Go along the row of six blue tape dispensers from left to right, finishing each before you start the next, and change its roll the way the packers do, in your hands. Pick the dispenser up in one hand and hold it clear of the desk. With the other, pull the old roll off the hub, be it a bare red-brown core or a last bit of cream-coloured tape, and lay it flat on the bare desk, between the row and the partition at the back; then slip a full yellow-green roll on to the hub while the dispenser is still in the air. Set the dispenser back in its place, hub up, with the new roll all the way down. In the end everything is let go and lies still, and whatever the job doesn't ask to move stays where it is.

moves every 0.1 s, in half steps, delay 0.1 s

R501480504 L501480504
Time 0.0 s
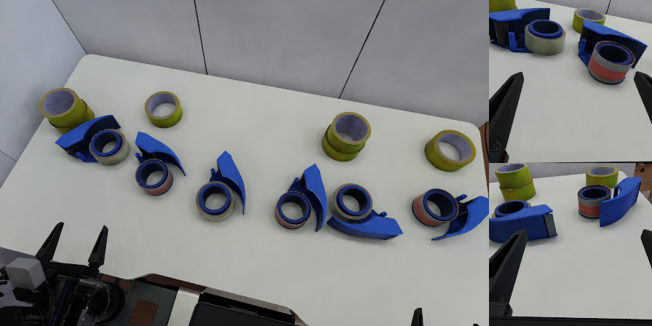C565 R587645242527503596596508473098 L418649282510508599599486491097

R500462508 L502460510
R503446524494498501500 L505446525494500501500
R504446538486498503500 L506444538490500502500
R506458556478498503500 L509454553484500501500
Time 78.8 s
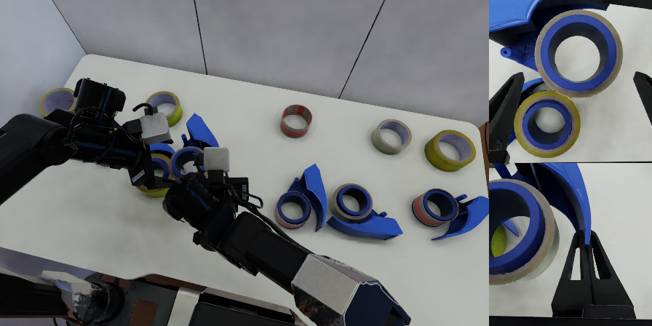C565 R487647314496554584600500504004 L463640312562577518529499404096

L498528498
L500540498498498500500
L504544499
L517530503
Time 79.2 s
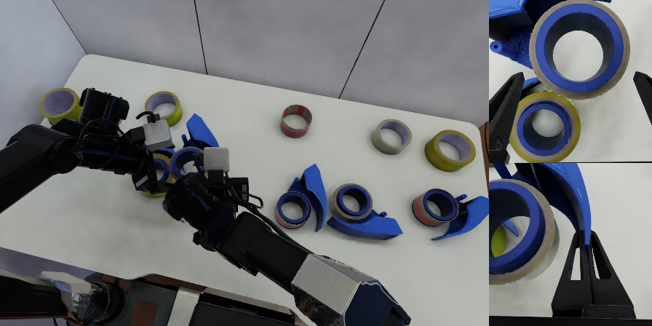C565 R487647314496554584600500504004 L463646312562576519530500405096

L526516509
L531506510
L533502512
L524500509
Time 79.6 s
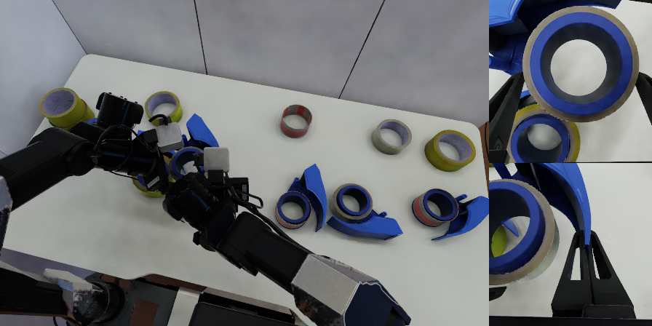C565 R487647314496554584600500504004 L468649314562577519531498405096

L516500507
L507498505
L505498503
hold
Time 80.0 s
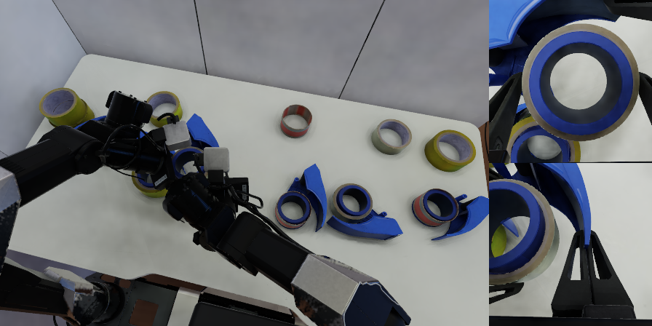C565 R487647314496554584600500504004 L470649314562577518530499405096

hold
L500498502500500500460
L500498502500500500460
L498498502502500500460
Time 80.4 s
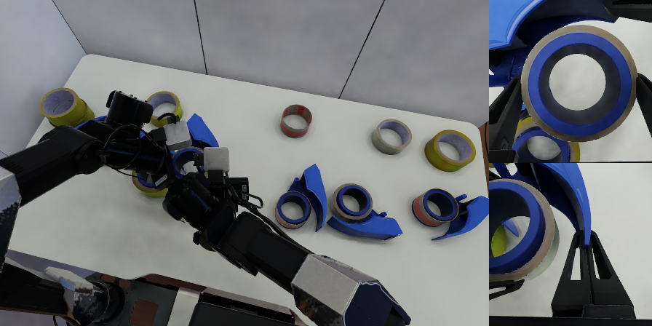C565 R487647314496554584600501504004 L470649314562577518530498405090

L500500502502500500460
L500500502502500500460
L498478500
L498458498
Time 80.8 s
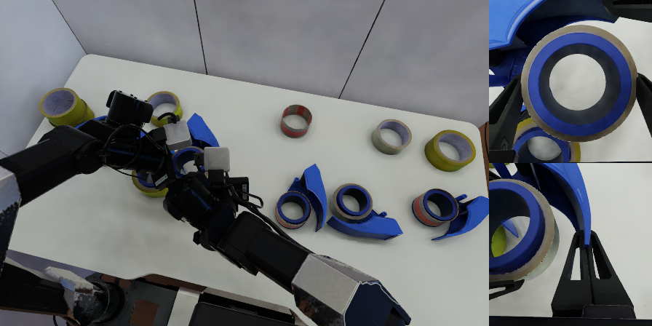C565 R487647314496554584600501504004 L470648314561577518530498405090

L500438500
R500504500 L500430502500500498490
L497428505500498498490
L493428508
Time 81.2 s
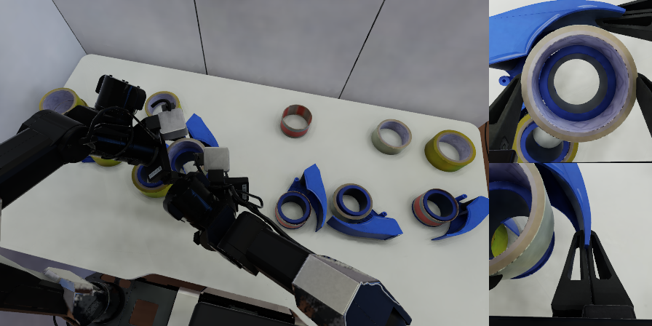C565 R486647314496555584600501505004 L470636314561577518530499405090

L476446521502488500490
L459462537502478500490
L448486545502476498490
L447498552502480498490
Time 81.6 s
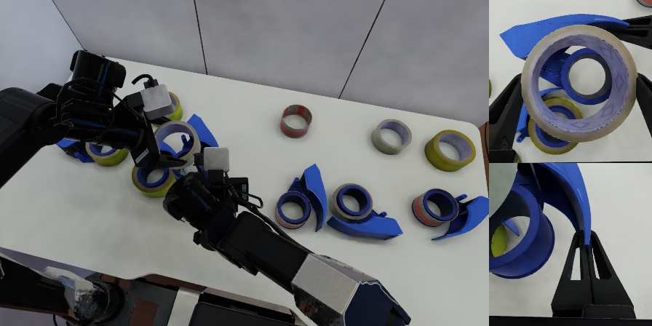C565 R486648314496555584600501505004 L463628320559576526540500408090

L447514552498480498490
L449520551496480499490
L449524551498478500490
L452524553498478500490
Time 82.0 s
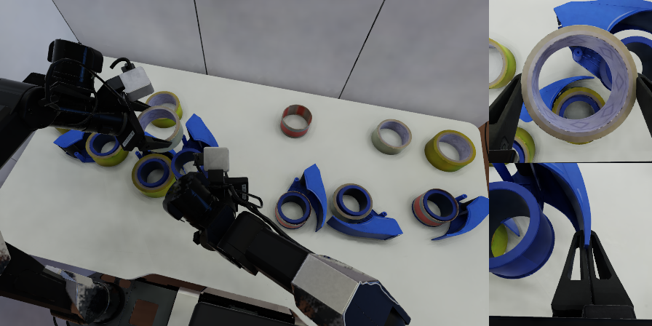C565 R486648314496555584600501505004 L454631331555576534552500415090

L454526553498478500490
L454530554498478500490
L456530554498478500490
L456532552496478499490
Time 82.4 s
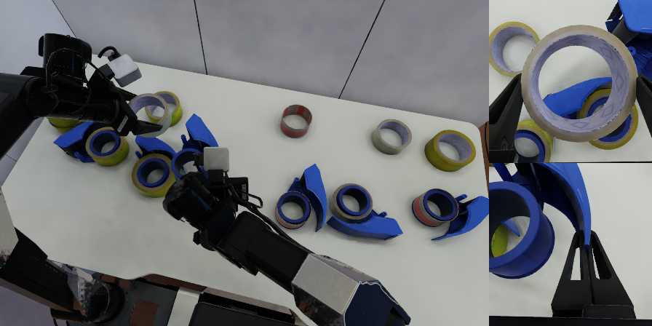C565 R486648314496555584600501505004 L445635342549576542564500424090

L458532554498480498490
L456528556500480500490
L458528556500480500490
L458528556500478500490
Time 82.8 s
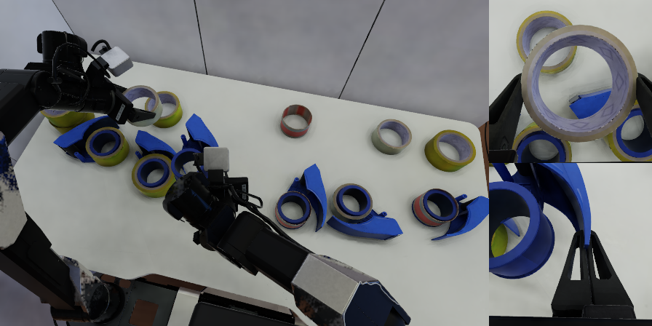C565 R486648314496555584600501505004 L437641352543576548574500433090

L458532554500478500490
L458532552500480500490
L458532552500480500490
L458532552500480500490
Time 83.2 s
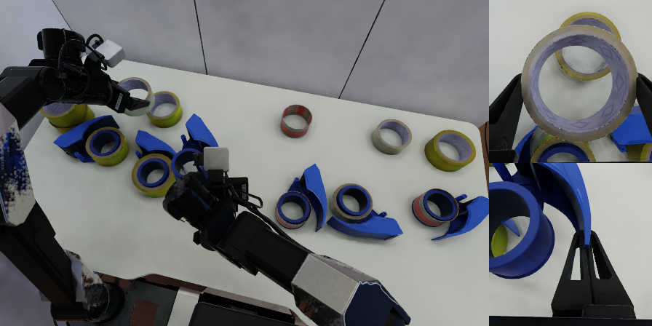C565 R486648314496555584600501505004 L430647363535576554583500445090

L458534552500482498490
L456534552500482498490
L456536552500480500490
L458534552500480500490
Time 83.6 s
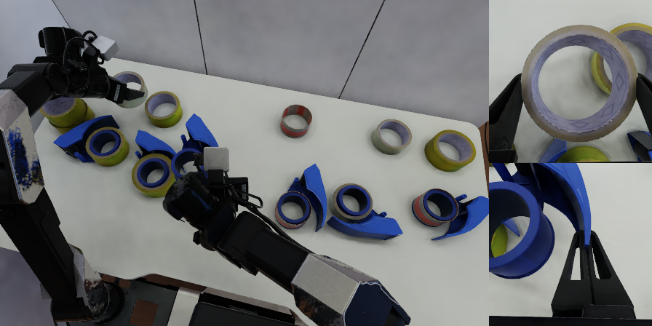C565 R486648314496555584600501505004 L422654373528576558590500457090

L459536549500480500490
L457538550500480500490
L462542543500482500490
L467544539500482500490
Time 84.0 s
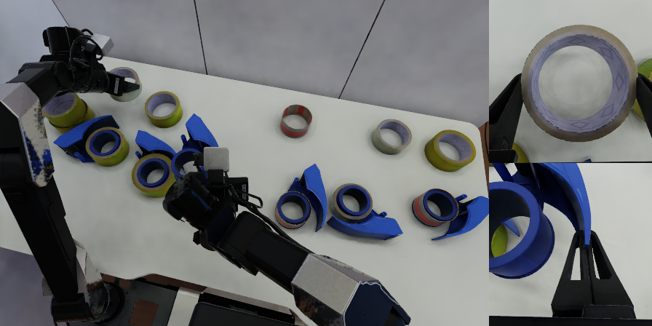C565 R486648314496555584600501505004 L414661383520576562595501469090

L478544523498486498490
L488544511498492498490
L494534501
L497524496
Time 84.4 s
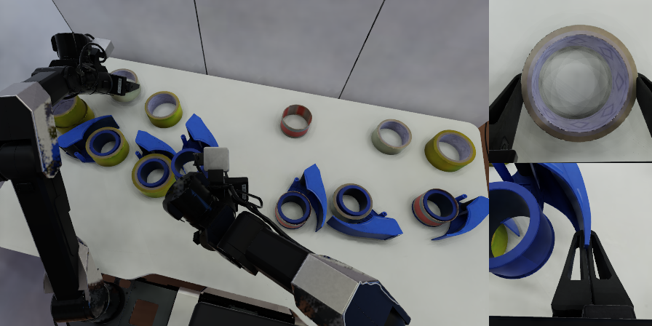C565 R486648314496555584600501505004 L411668387516576563597500476090

L497514496
L497506496
L497502496498500500514
L497502496498500500508
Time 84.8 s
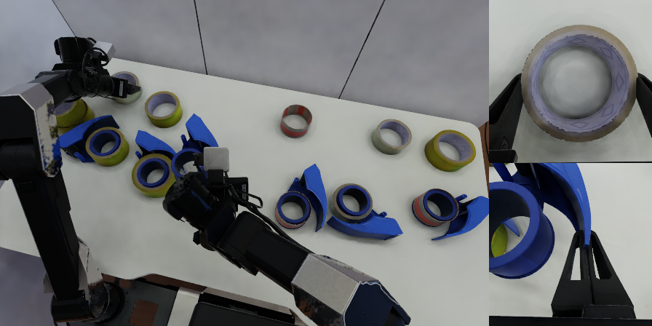C565 R486648314496555584600501505004 L411670387516576563597500476090

L497502496500500500507
L497502496
L499502496
hold
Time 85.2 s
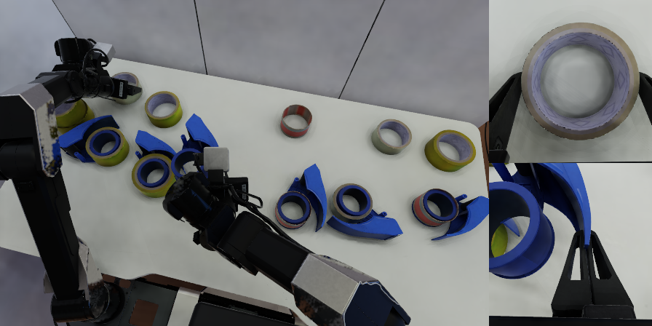C565 R486648314496555584600501505004 L411670386515576563597500476097

L500476500
L500452500
L493436495504496499500
L486432491506494499500
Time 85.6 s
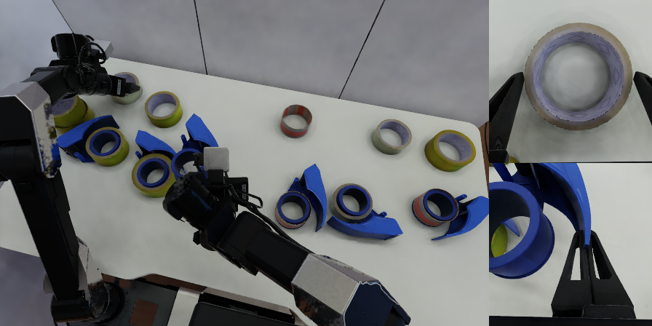C565 R486648314496555584600501505004 L411664386515576563597500476097

L474446473504490499500
L466456464502488502500
L462464453500486502500
L459468451500486500500
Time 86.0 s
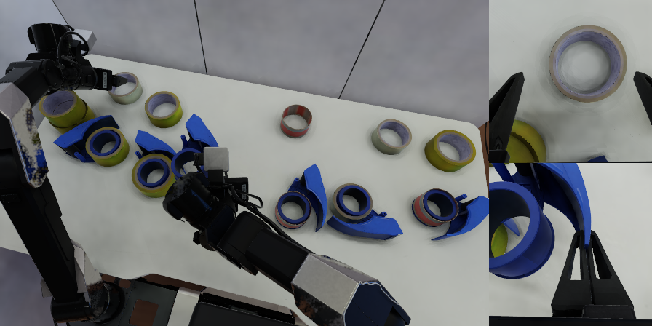C565 R486648314496555584600501505004 L405655380510575565599501483097

L457474450502486500460
L457478452502486500460
L473488467500490500460
L476494472500492500466
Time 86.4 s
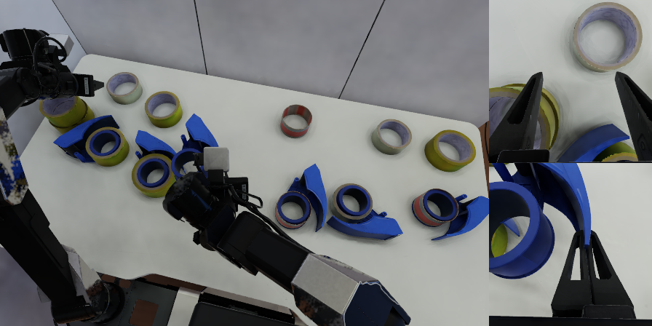C565 R486648314496555584600501505004 L398650371505575566600500492052

L476498472500492500478
L474500471500492498491
L479496478500494500500
L489498488
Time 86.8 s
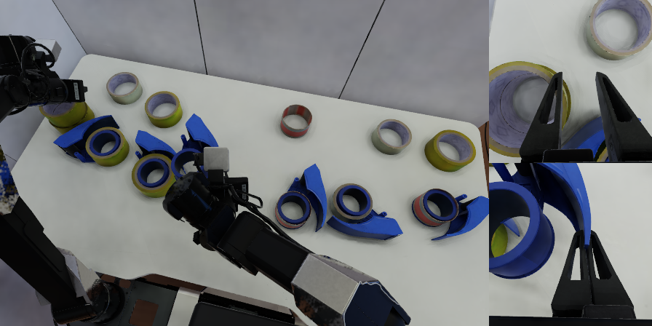C565 R486648314496555584600501505004 L393650366502575566600500496030

L494500489500498500500
L491502488500496500500
L489500486
L489500488
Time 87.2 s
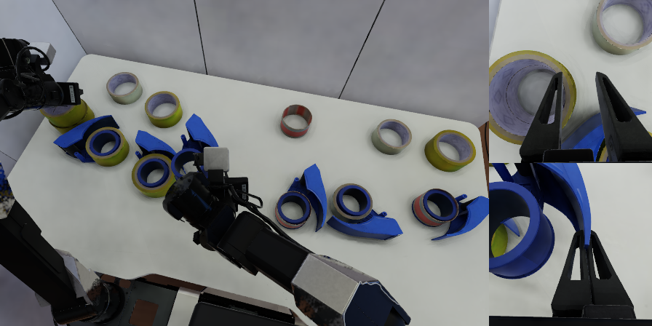C565 R486648314496555584600501505004 L392649364501575566600500498030

L489500488500496500500
L489502488
L494500493
L497500496
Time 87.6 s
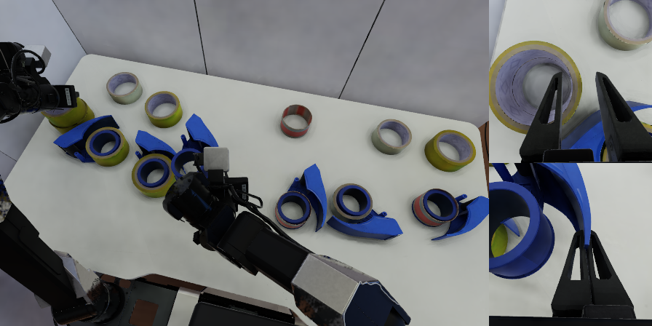C565 R486648314496555584600501505004 L390649362500575566600500500030

hold
hold
L502508498
L502516498500500498500
L502528498
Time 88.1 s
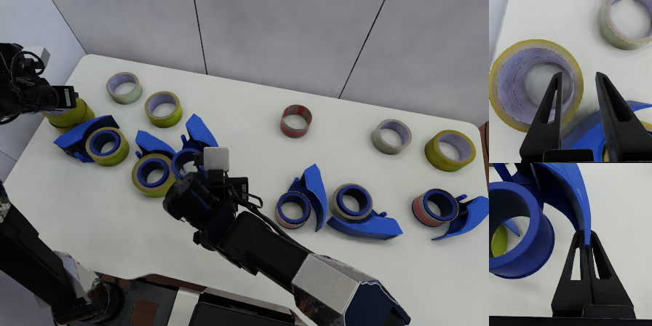C565 R486648314496555584600501505004 L390650362499575567600500500030

L502534498
L501536496
L502536498
L502530498
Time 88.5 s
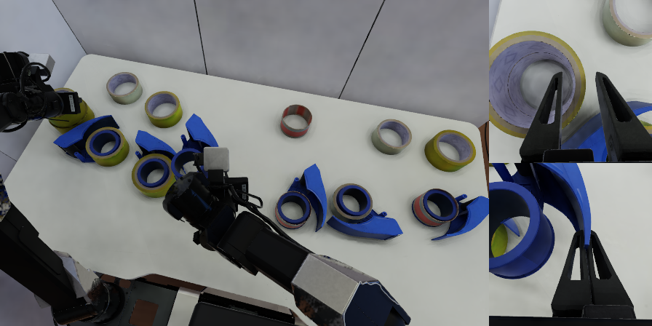C565 R486648314496555584600501505004 L390655362499574567600501500030

L502528498
L502518500
L500512500
L500506500
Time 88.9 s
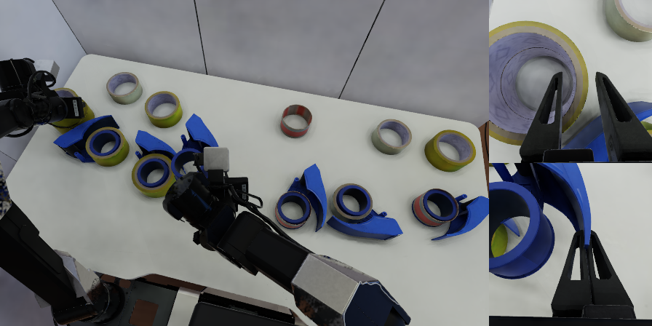C565 R486648314496555584600501505004 L390659362499575567600500500030

L502504500
L502504500
L502504500
L502504500498500498470
L500504500498500498470
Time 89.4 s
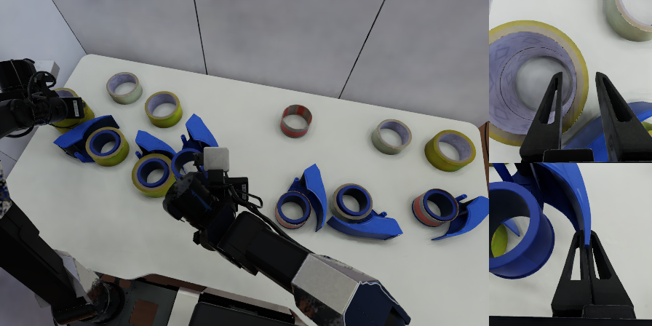C565 R486648314496555584600501505004 L390659362500575567600500500016

L500502500500500498484
L500502500500500500489
L500502500498500500489
L502504498498500500489
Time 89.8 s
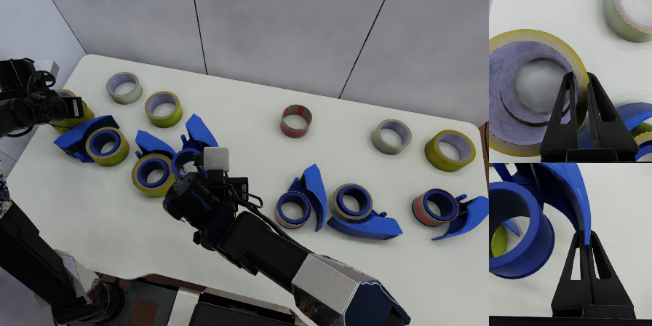C565 R486648314496555584600501505004 L390659362500575567600500500013

L502484500
L502466500500504500490
L511450494504512501490
L519436492509520502490
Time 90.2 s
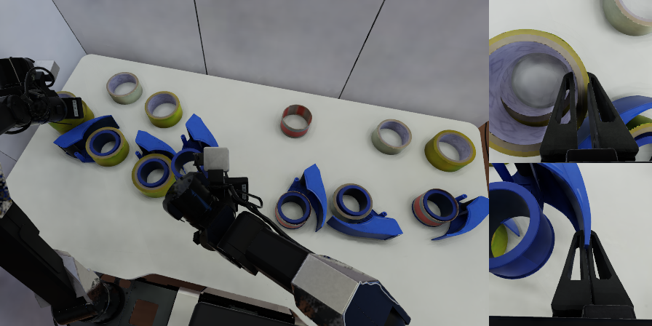C565 R486648314496555584600501505004 L391657361503577564600498497013

L532440475508528500490
L540448467508534500490
L551458461508534500490
L557464458508534500490
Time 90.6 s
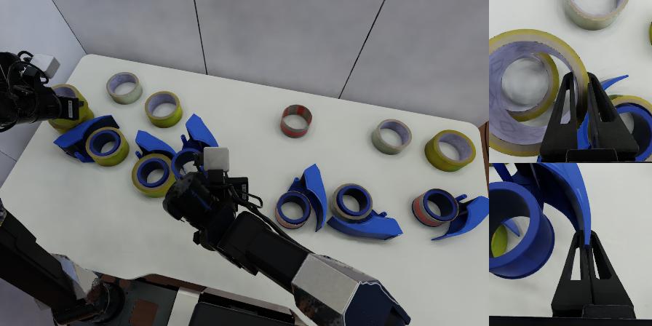C565 R486648314496555584600501504004 L398649356516574565597498477013

L558468455508536500490
L560468455508536500490
L558468455506534501490
L560468455506536501490
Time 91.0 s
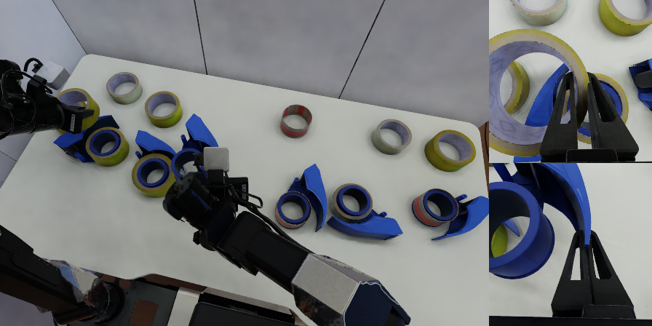C565 R486648314496555584600501505004 L411645346534572560587499451013

L559466457508536500490
L559466459508536500490
L559468457508536500490
L559468457508536500490
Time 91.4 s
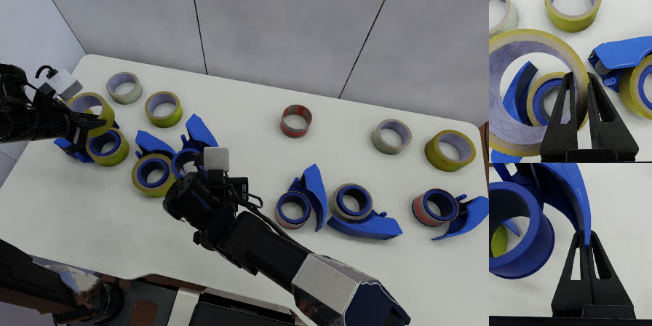C565 R486648314496555584600501505004 L422641337549571551572500431013

L559468457508536500490
L559470457510536498490
L560472455508536498490
L560472453508536500490
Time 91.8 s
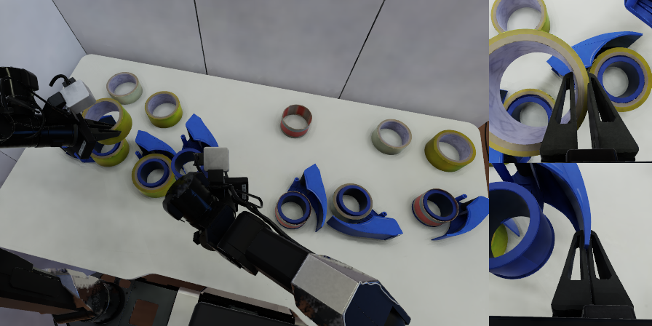C565 R486648314496555584600501505004 L433638328561569540553502415013

L560472455508538500490
L560472455508538498490
L560474455508538498490
L560476453508538498490
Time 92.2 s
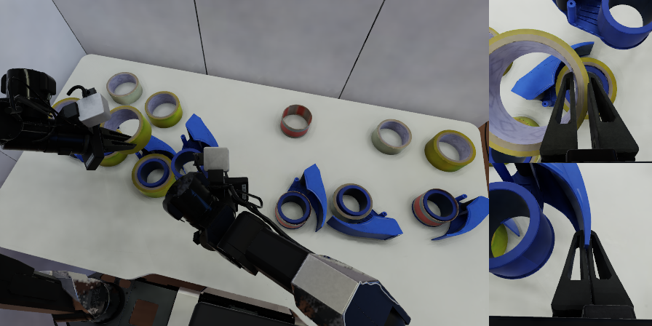C565 R486648314496555584600501505004 L443635320569568526533503406013

L560478453508538498490
L558478453508538498490
L554480456508536498490
L549484461506530499490
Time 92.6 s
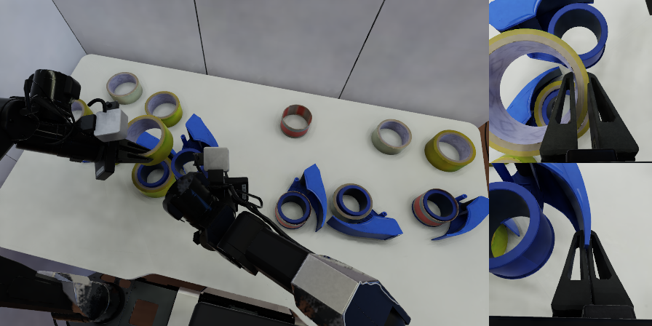C565 R486648314496555584600501504004 L455632310574567508505507400013

L541486469506526499490
L532490475506524499490
L527494480505520497490
L523494485504516497490
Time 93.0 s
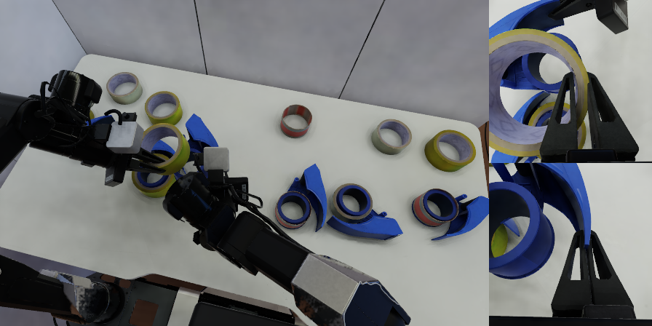C565 R486648314496555584600501504004 L461631305575566498489509401013

L520496486504514499490
L516494489504512499490
L513498493504510499490
L511502496504508499490
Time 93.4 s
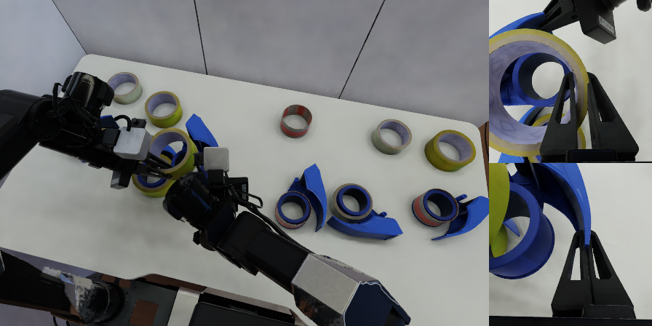C565 R486648314496555584600501504004 L464631302575566492482509402013

L511506496504506499490
L509504496504506499490
L504500497
hold
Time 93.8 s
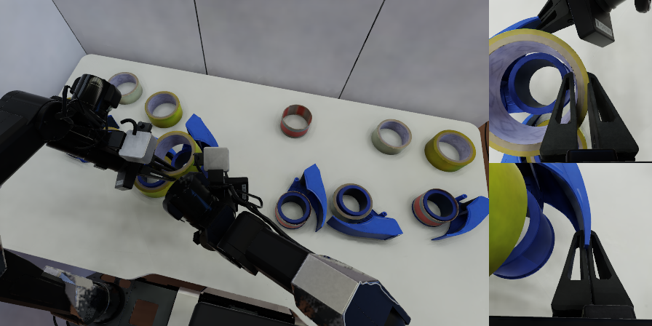C565 R486648314496555584600501504004 L465633302574566490479510403012

L502496500
L502496500
L502496498
L502496498
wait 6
L503504504
L505510505499500504490
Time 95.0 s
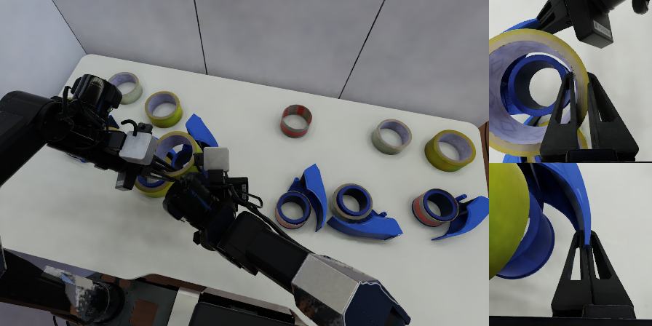C565 R486648314496555584600501504004 L466633302575566491478511403012

L507516503
L506518501
L504520499
L502520500
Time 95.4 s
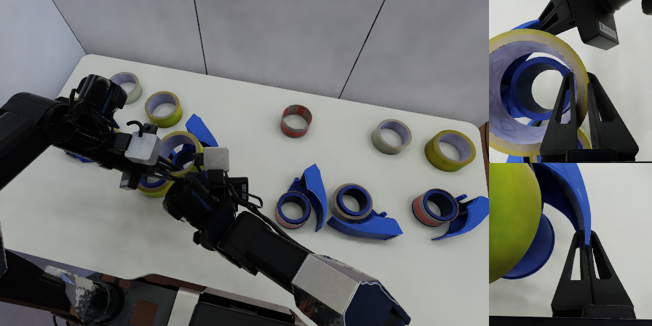C565 R486648314496555584600501504004 L467635302574567491478511403012

L502518502
L505518505
L507518505496500503490
L507520503497500505490
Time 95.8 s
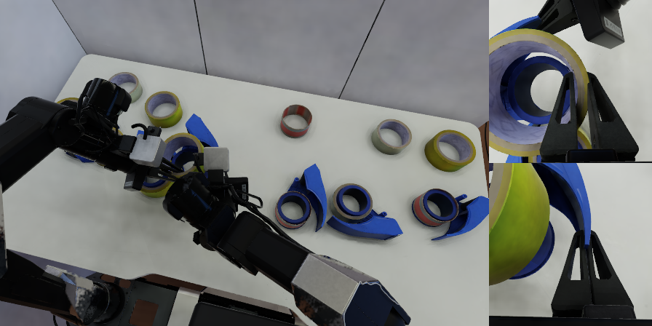C565 R486648314496555584600501504004 L468637303574567491478511403012

L504516501494500509490
L502512502492502512490
L502506502493502508490
L502504502
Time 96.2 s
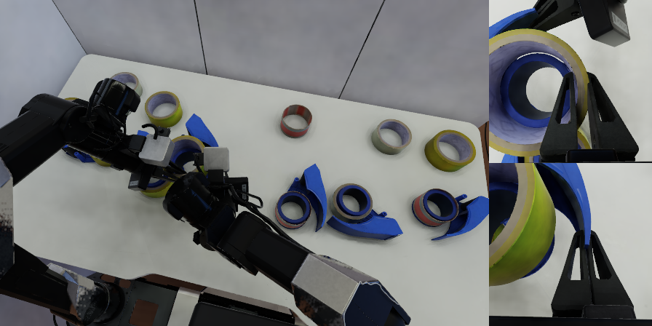C565 R486648314496555584600501504004 L469640303570571488477506403012

hold
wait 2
L500508500495500507490
L500512500492500512490
L502512502492500512490
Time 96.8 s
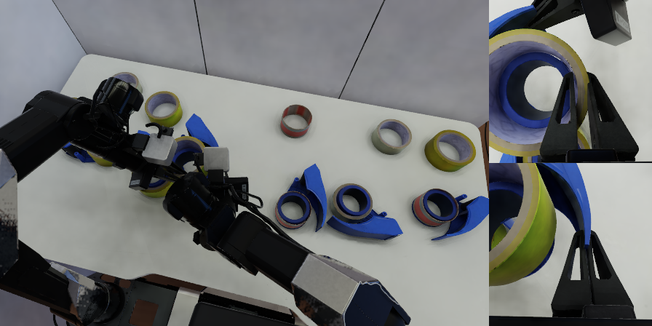C565 R486648314496555584600501504004 L469641303567573486477502403012

L502510502492500510490
L502504502495502505490
hold
L500502500500500500514
